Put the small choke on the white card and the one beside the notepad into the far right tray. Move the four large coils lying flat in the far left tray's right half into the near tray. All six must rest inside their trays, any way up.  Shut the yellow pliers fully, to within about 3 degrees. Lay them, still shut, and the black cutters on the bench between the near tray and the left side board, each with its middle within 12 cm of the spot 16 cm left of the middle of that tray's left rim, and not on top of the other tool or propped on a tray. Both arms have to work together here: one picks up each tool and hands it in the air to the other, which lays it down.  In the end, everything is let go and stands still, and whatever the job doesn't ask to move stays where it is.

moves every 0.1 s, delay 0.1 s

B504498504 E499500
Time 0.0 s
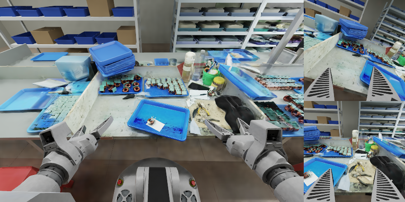C541 R572598333500535594600498501119e551559170 L443603334502537593594467512118e458559171 E500542

B509496503
B513494502
B517492502
B518491502
B519490502
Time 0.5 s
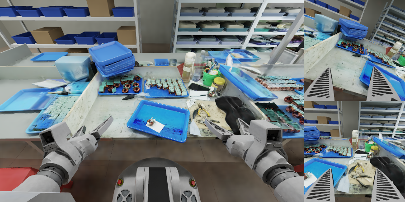C541 R568599334500535594600498501119e547560171 L440604334502537593594467512118e455560171 E500542

B519490503
B519490503
B519489502
B519489502
B519489502
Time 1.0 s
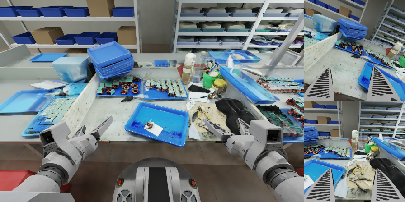C541 R571599335500535594600498501119e550559172 L442604336501537593594467512118e457560173 E500542

B519490502
B519490503
B519490502
B519490502
B519490502
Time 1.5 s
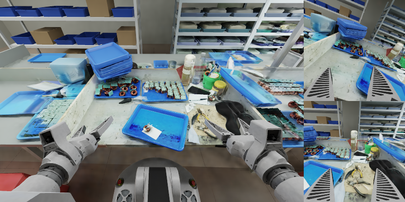C541 R573596335500535594600498501119e553557172 L445601335501537593594467512118e460557172 E500542

B519490503
B519490503
B519489502
B519489502
B519489502
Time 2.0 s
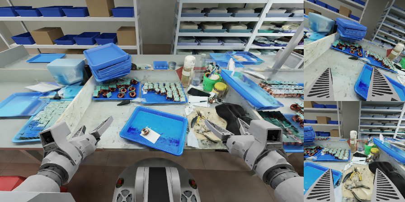C541 R573597334500535594600498501119e553557171 L445602334501537593594467512118e460557171 E500542

B519490502
B519490503
B519490503
B519490502
B519490502
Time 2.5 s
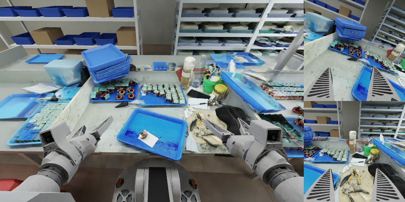C540 R574600335500535594600498501119e552560172 L445605336502537593594467512118e460561173 E500542

B519490502
B519489502
B519489503
B519489502
B519490503
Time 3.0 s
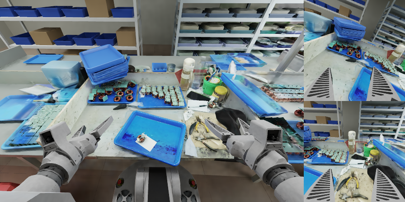C541 R572599335499535594600498502119e552560172 L443604335501537593594467513118e460560172 E500542

B519490502
B519490502
B519490502
B515492502
B510494502
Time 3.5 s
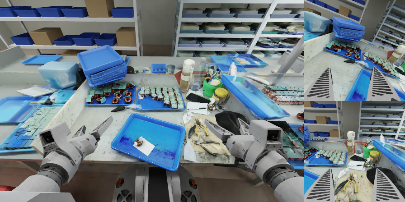C542 R572601336500535594600498501119e551561172 L443606336501537593594467512118e458562173 E500542

B506496501
hold
hold
hold
hold
R501511504498499500460 L508506499499507503460
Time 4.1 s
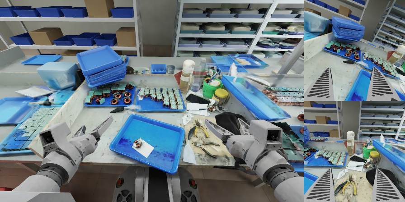C540 R570599332500535594600498501119e549561169 L442604333502537593594467511118e454560170 E500542

R502521506495499500460 L517512498498514505460
R502525509494499501460 L522516498498517506460e450504501
R501523510495498501461 L523515499498517506483e446503503
R501523510495498500471 L522515498498518508494
R501524509495498500494 L523515498498518507500
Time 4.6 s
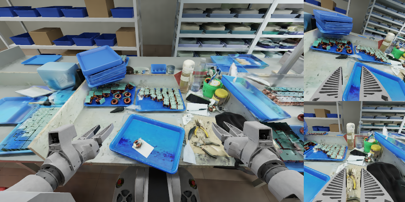C540 R572610334498543590600498503037e551569175 L450610331520541589596476489056e438562171 E500542

R501524509495498500500 L521516498498517507500
R501524509495499500500 L520516498498517507500
R501523510495499501500 L519516498498517507500
R502523510495498501500 L519516498498517508500
R502523510495498500500 L518516498498517508500
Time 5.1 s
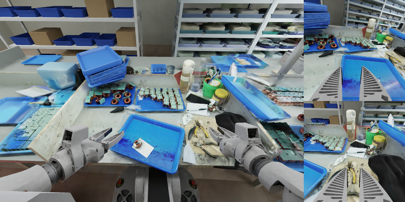C540 R573623338496551586600499505034e555579183 L461618330541546578591486461057e420565179 E500542

R502523510494499500500 L518515498498517507500
R502523510494499500500 L517515498498517508500
R501522510495498501500 L516515499499516508500
R500513507497498501500 L509509500499510505500
R500503504 L508508500499509504500
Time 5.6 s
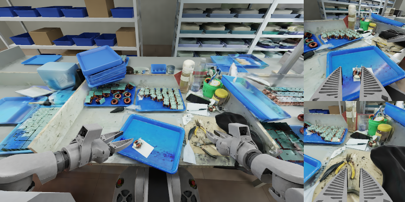C540 R574635341494559580600500507034e560587192 L471624328556554563577494437057e404567192 E500542

L510510499499510505500
L510510500499510505500
L504506501499506503500
L502505501500505503500
L504506500499505503500
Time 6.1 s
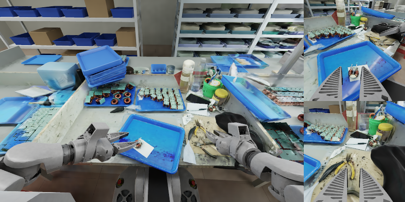C540 R574635342493559580600500508034e561588193 L476628327561558554568497426057e397567201 E500542

L505505501500505503500
L503505501500504503500
L502504501500504502500
L502503501500504502500
L503503502500504502500
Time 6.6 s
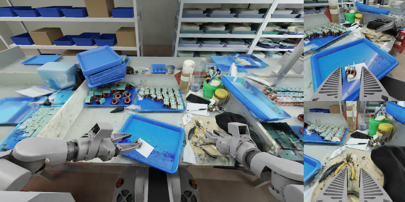C540 R574635342493559580600501508034e561588193 L478630326563560548562499421057e394567206 E500542

L502503502500503502500
L499502502
L498501501
L498501501
L498502501
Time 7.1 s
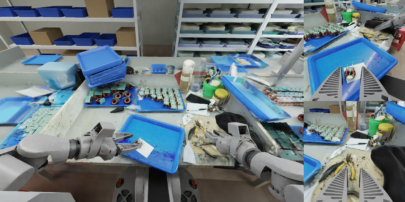C540 R574635342493559580600501508034e561588193 L479631326564561546559499419057e393567209 E500542

L499501501
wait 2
R500506505 L500509503500498500500
R499510509501499500500 L501515505500497500500
R498508510 L501514506500496500500
R498504506 L500506505
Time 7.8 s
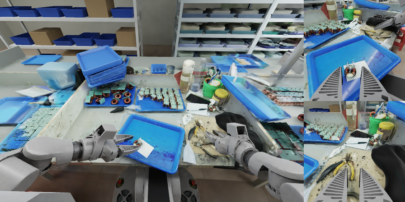C540 R574638344493559580600501508034e561589194 L480635327562562547561499421057e393568209 E500542

R499504504 L500505504
R500506503 L500507504
R500506502 L501507504
R500504502 L501505504
R500504502 L501504504
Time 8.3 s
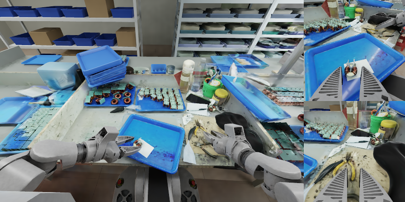C540 R573641345492559580600501509034e561590195 L480639328562562548562499422057e394570210 E500542

R501504502 L501503504
R501504502 L501504504
R501503502 L501504503501499500500
R501501502501500499465 L500501503501499500460
R501500501501500499465 L500500502501499500460
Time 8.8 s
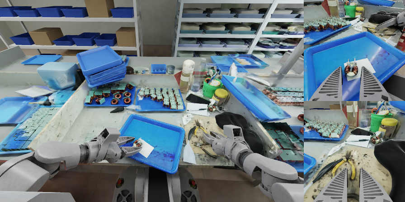C540 R573643345492559580600501509024e561590195 L480642329561562549563499422048e395571211 E500542

R500500500500500499486 L500499501501500500462
R500501500500500499493 L500499500500500500463
R501501500500500499493 L500499500500500500463
R501501500500500499493
R500501500
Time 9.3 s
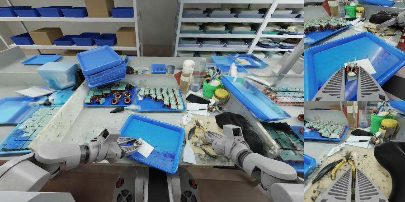C540 R573643346492558581600500509007e561590195 L480642329561562549563500422038e395571211 E500542

R500501499
hold
hold
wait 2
L500487500
L500473500
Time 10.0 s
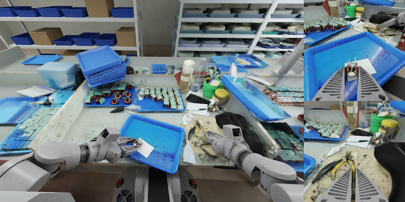C540 R573643346493558581600500509007e561590195 L480640329561562549563500422038e395571211 E500542

L503470506500498499490
L504473513500497499490
L503482526500494500490
L503490535501492500490
L505494537501491500490
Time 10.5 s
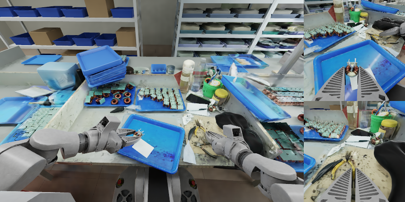C540 R573643346493558581600500509007e561590195 L481630335558563552568499426038e396575216 E500542

L504496538501491500490
L503496538501491499490
L502496539501491499490
L503497539501491500490
L503497539501490500490
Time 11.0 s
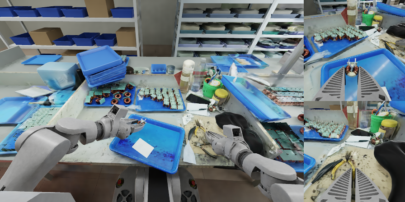C540 R573643346493558581600500509007e561590195 L484629352549562561578499437038e404586230 E500542

L503496538501490500490
L503496538500491500490
L503496538500491500490
L503496539501491500490
L505497537501491499490e524508529
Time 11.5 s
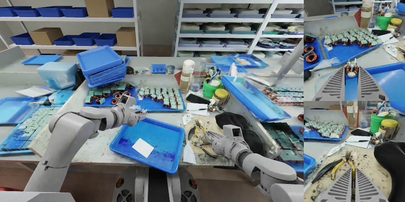C540 R573643346493558581600500509007e561590195 L485629370538562568587500451038e416595245 E500542

L505497537501491499490
L506498535500492499490
L506497536500491500490
L505497536500491500490
L507497536500492499490
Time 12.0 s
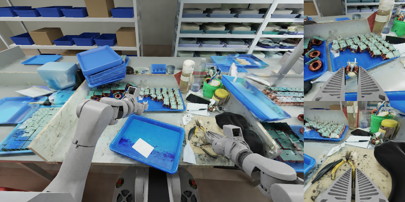C540 R573643346493558581600500509007e561590195 L487629387527562574594500466038e429598258 E500542

L506499536501492499490
L508498536501492499490
L506497522501495500490
L506503516501497500490
L503513515501497500490
